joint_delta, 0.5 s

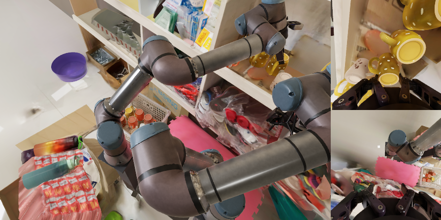R joints 45 -125 105 -70 -90 -45, 253 -344 1077, 0 0 -100, -1 100 0, 88. L joints 48 -47 37 -104 -107 35, 684 -261 1063, 10 -50 -86, 98 18 1, 61. Camera -248 -144 1723, 49 28 -82, 49 -87 0

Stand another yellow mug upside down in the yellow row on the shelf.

L502506490513497500459
